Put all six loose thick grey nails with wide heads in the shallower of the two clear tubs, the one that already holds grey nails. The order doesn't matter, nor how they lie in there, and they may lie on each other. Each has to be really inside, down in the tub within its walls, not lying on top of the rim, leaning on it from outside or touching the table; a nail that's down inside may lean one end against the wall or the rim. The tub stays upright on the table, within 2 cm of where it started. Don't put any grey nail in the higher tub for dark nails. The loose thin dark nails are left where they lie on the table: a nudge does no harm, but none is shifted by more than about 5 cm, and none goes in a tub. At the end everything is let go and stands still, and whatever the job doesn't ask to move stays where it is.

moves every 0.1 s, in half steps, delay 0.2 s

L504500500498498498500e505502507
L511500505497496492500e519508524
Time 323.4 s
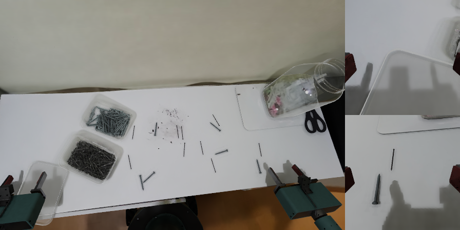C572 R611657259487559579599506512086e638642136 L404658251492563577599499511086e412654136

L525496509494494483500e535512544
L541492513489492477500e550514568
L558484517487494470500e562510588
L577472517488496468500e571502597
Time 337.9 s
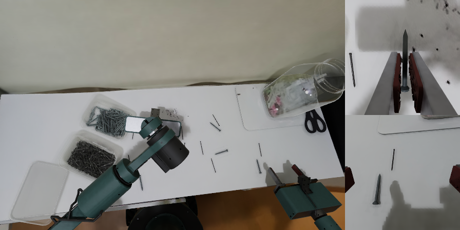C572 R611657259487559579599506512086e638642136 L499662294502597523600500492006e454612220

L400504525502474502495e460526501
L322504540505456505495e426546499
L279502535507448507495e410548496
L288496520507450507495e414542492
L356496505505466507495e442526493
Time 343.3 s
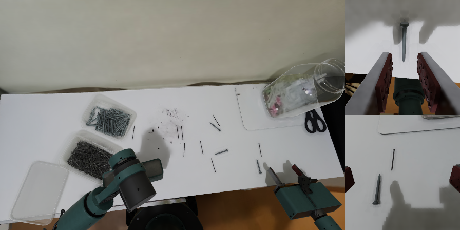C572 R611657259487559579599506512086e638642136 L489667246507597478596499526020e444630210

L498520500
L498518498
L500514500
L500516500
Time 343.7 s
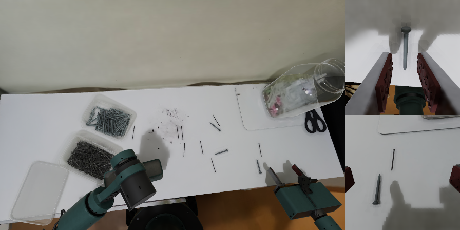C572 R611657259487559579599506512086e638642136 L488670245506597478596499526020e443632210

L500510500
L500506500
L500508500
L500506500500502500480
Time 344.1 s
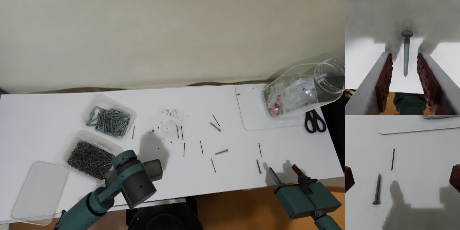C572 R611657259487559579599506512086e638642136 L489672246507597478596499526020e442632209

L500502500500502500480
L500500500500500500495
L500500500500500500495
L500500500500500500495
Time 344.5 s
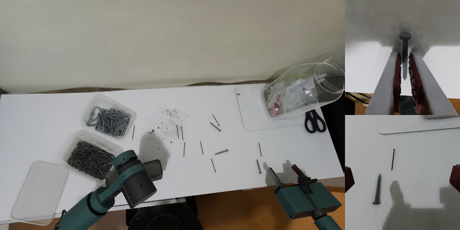C572 R611657259487559579599506512086e638642136 L489673245506597478597500526006e442632209

L500488500
L500476500
L500472500
L500472500
L500476500
L500488500
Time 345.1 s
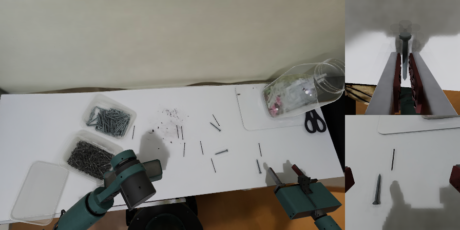C572 R611657259487559579599506512086e638642136 L488669245506597478597500526006e443631210

hold
hold
hold
L498500514500494500495e500496504
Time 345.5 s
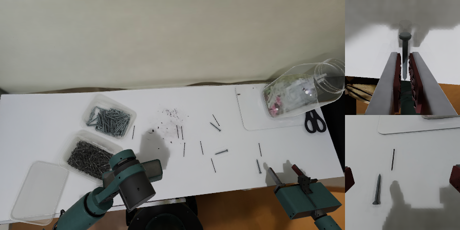C572 R611657259487559579599506512086e638642136 L488667245506597478597500526006e443630210

L492496553507476495495e495490509
L478492600515454490495e486486515
L458486636519438488495e484480520
L437480658522430486495e483476524
L419474664522428484495e483474524
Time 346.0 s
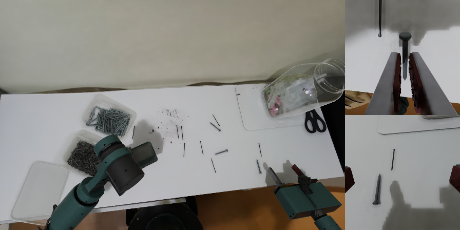C572 R611657259487559579599506512086e638642136 L484665265518598491583490554006e441628213

L406470652522432484495e483474522
L407470626520440486495e486478518
L421478591515454490495e488482513
L450486553509474495495e493490507
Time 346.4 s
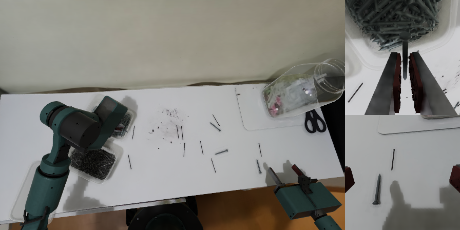C572 R611657259487559579599506512086e638642136 L467660294527595516549473583006e438623217

L482494518502490498495e498494504
L498498504
hold
hold
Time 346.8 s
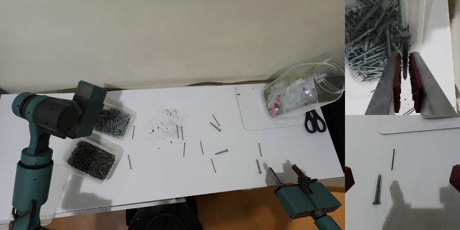C572 R611657259487559579599506512086e638642136 L457657304526593525532467589006e437621219

hold
L500510500
L500522500
L500514500
L500514500
L500520500
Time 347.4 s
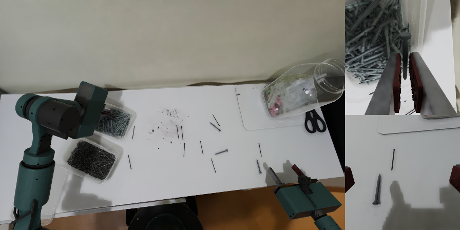C572 R611657259487559579599506512086e638642136 L458660304526593525532467589006e437622218

L500516500
L500514500
L500514500
L498516500
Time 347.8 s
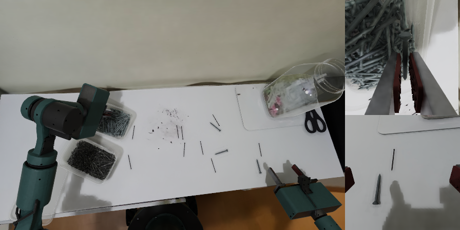C572 R611657259487559579599506512086e638642136 L458662304527593526532466589006e437623217

L498510500
L500506498500502500515
L500504500502502500515
L500490500500500500509
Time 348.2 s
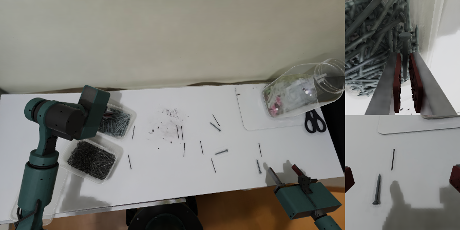C572 R611657259487559579599506512086e638642136 L458665304527593526532466588012e436624217

L500478500
L500472502500500500540
L500472500500500500540
L500482500502500500540
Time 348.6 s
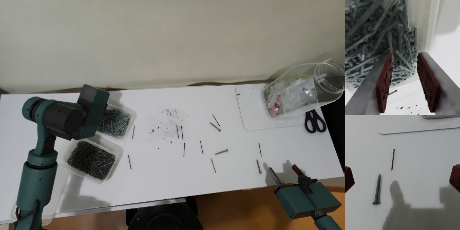C572 R611657259487559579599506512086e638642136 L457662304526593526533466588036e436623217

L500494500502500500532
L500500500500500500514
hold
hold
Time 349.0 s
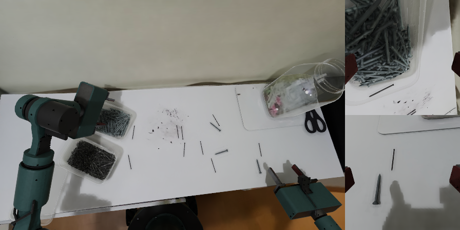C572 R611657259487559579599506512086e638642136 L457659305526593527532465588086e436622218

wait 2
L496498498e500500500
L485490494502496500500e501506494
L471480487502490498500e499514488
L454476479504488496500e500522482
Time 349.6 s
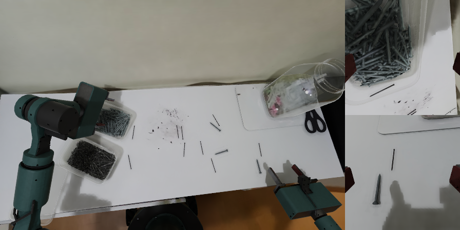C572 R611657259487559579599506512086e638642136 L456658304526593528531465588086e436623217

L439472469506484497500e499528476
L427472455504480496500e499530472
L418472444504476496500e499532470
L413476434506474497500e500534466
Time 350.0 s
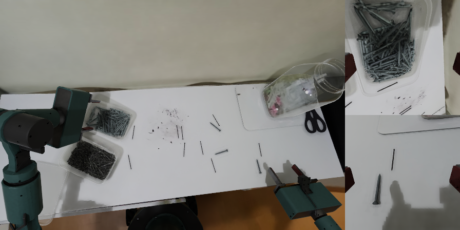C572 R611657259487559579599506512086e638642136 L444651297525591534519461590086e436628213

L412482423504472496500e500532464
L415486416502472496500e500530466
L421488414502472496500e500526468
L433494416502474496500e499524470
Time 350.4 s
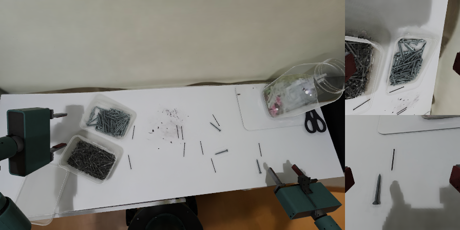C572 R611657259487559579599506512086e638642136 L427647283520589542502457590086e436634206

L448496428502480498500e501520474
L464498444500486498500e500512482
L480500467500490500500e499508490
L493500489e500504496
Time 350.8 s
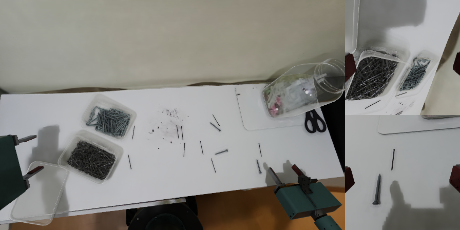C572 R611657259487559579599506512086e638642136 L413645265515587546484456588086e436639200

hold
hold
hold
hold
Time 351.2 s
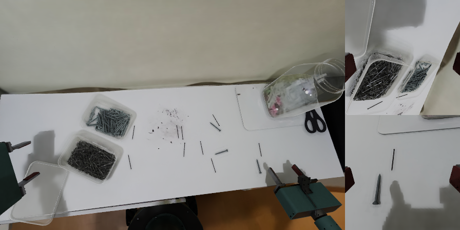C572 R611657259487559579599506512086e638643137 L412645264513588546482456588086e436640199

R498502502498502504500e500502504
R493504505495506511500e498510516
R485506510492510521500e495516530
R476508515487514529500e492524547
R470508519482518534500e491528563
R461506520478520538500e489530575
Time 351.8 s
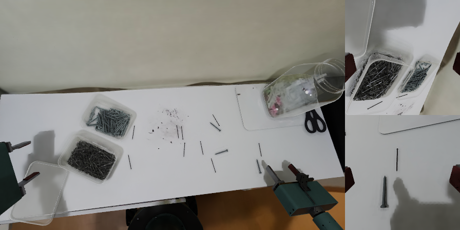C572 R608658261484562577598518505086e637645142 L412645264513588546482456588086e436640199

R456502519475522539500e488528583
R456496517473522539500e488522587
R456490515472520537500e487518591
R456486511472520533500e487512591
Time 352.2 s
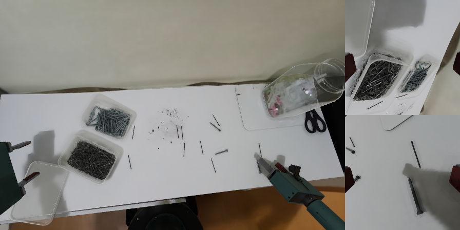C572 R600660265477570568587546483086e635651158 L412645264513588546482456588086e436640199

R459482507473518527500e488506587
R465482504475516523500e489500581
R474482501478514518500e490498569
R480484500481512512500e491496559
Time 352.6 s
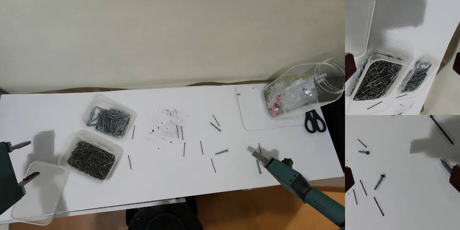C572 R590656266467577555568559457086e632653178 L412645264513588546482456588086e436640199

R486486500487508509500e495494544
R494490501493504505500e497496524
Re499498510
hold
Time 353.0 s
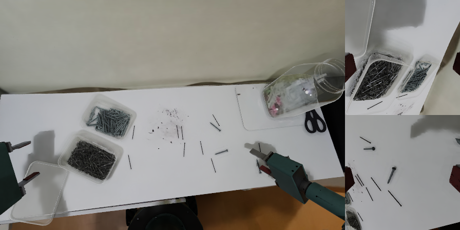C572 R587654266465580548561559446086e631652188 L412645264513588546482456588086e436640199

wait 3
R494504501498500500500e497500506
R477514503490504501500e487498523
R457526509477508503500e477494546
R442532511470510502500e468488565
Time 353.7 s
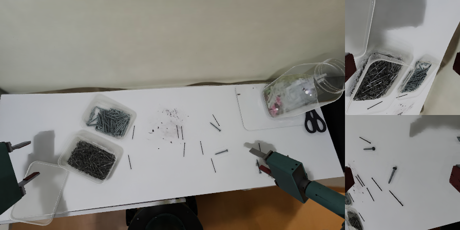C572 R586655266465581547560558444086e630652191 L412645264513588546482456588086e436640199

R436532513466512500500e461480576
R436528513462516496500e456472583
R440520511463520490500e451462589
R448510512465522486500e452456585
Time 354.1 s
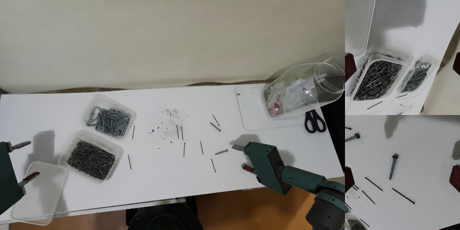C572 R573662268468590528553542426086e623649204 L412645264513588546482456588086e436640199

R460502512468524482500e455452579
R473494509474522479500e458452570
R485488508482520480500e465456554
R491488507488518484500e475466539
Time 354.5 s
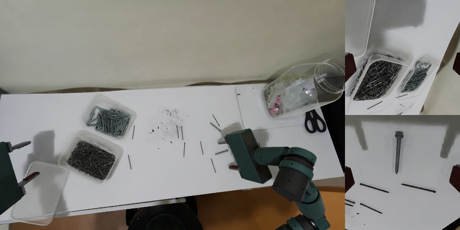C572 R562664270485599506539511409086e612639222 L412645264513588546482456588086e436640199

R495492505493510491500e485478522
R498496502e493492509
R500500500
hold
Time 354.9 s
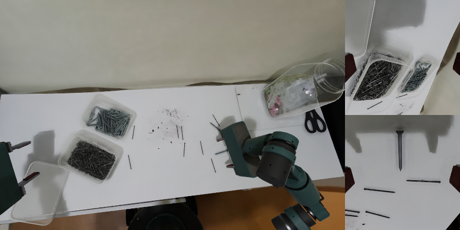C572 R561662271493600500531503405086e608633229 L412645264513588546482456588086e436640199

hold
hold
R502508502500500500460
R504516502500500500460
R506518503500498500460
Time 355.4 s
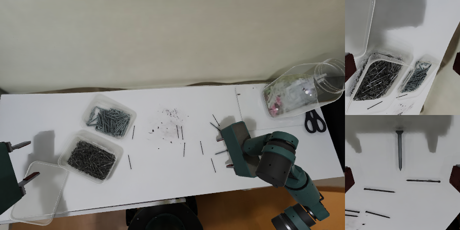C572 R561663271492600500531503405071e608633229 L412645264513588546482456588086e436640199

R505520505500498500467
R505520505500500500485
R506520503
R506520503
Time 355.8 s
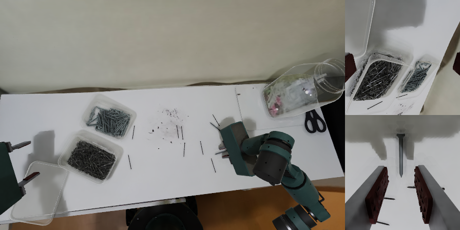C572 R562666272492600500532503405021e610634228 L412645264513588546482456588086e436640199

R504518504
R502518502
R502518500
R500514500
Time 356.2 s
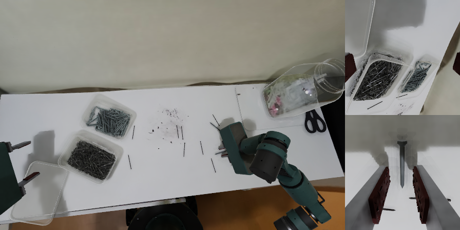C572 R563670273492600500532503405020e611636227 L412645264513588546482456588086e436640199

R500512500
R500506500500500500480
R500502500500500500480
R500500500500500500493
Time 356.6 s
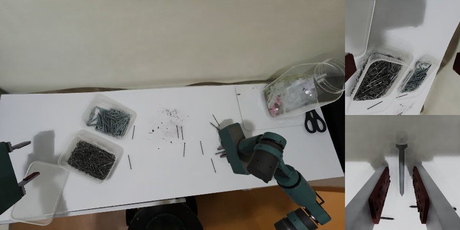C572 R563673273492600500532503405007e612636226 L412645264513588546482456588086e436640199

R500500500500500500494
R500500500500500500494
R502488500
R502476500
R500472500
R498472500
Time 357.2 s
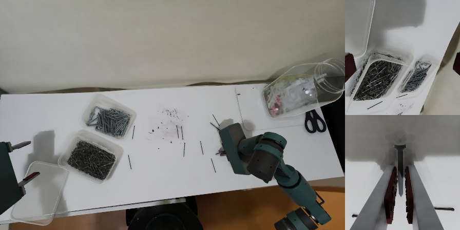C572 R563672273493600500532502405006e612636226 L412645264513588546482456588086e436640199

R498472500
R500472500
R500482502
R500494502
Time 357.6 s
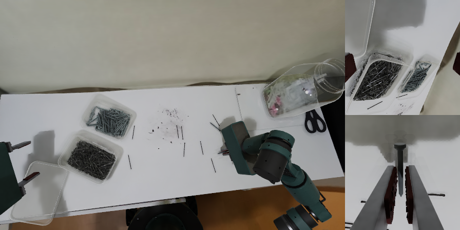C572 R563666273493600500532502405006e611634228 L412645264513588546482456588086e436640199

hold
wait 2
R492500501e496498502
R473502511504498502494e488496503
R447506520507494507494e479492504
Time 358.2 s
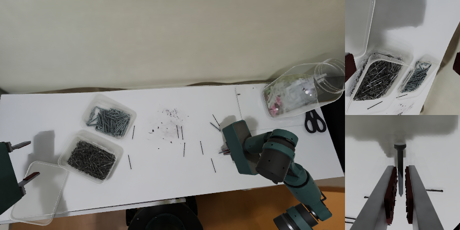C572 R563664273493600500532502405006e609633229 L412645264513588546482456588086e436640199

R422508529511492509494e471488507
R401508535515492510494e463484508
R385506539519490512494e455482507
R374502542522488515494e451480506
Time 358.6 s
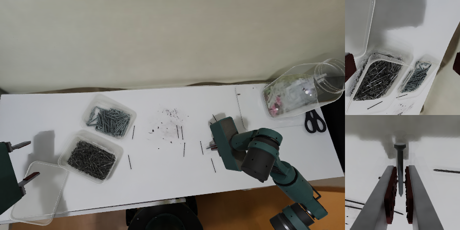C572 R549666278487599506535511407006e605631230 L412645264513588546482456588086e436640199

R364498541524486515494e447476504
R358494540526484515494e443474503
R361488538528482515494e444472499
R363480534530482516494e446472498
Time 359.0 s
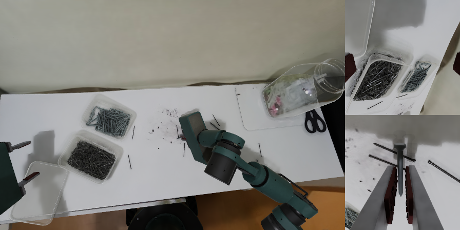C572 R517666288473593524542533416006e592626231 L412645264513588546482456588086e436640199

R368472529532482516494e446472496
R374468524530482516494e448472494
R385466517529482513494e453470492
R400462511529482511494e457474491
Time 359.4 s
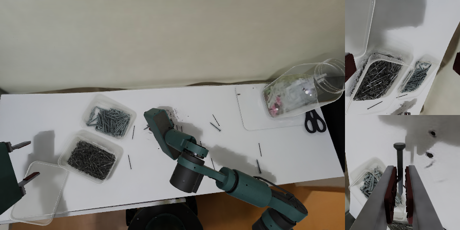C572 R492662294460583538547554430006e582620231 L412645264513588546482456588086e436640199

R415464506525484509494e465478492
R431470504519486508494e471480493
R452476500515490506494e479486493
R474486499508494503494e488492497
